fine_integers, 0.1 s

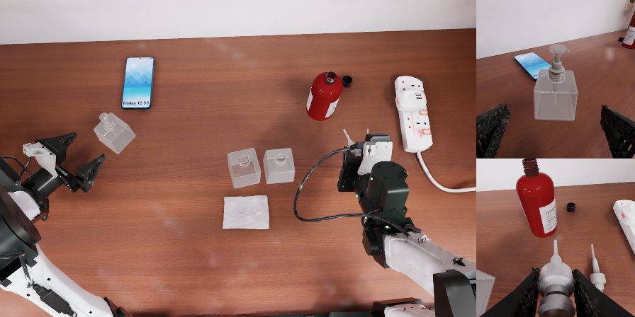R 355 -229 105, 90 3 -44, 0 -100 -7, 28. L 401 368 71, 76 -63 -17, -63 -77 1, 87. Camera 12 24 899, 39 0 -92, -3 -100 -1
35488,-22865,10463,-26143,532,-16343,2839,40116,36829,7127,19984,-7027,16670,8732

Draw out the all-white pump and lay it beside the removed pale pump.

36283,-24166,6332,-25927,-220,-17482,2356,40406,37086,6362,20174,-6891,16550,8800
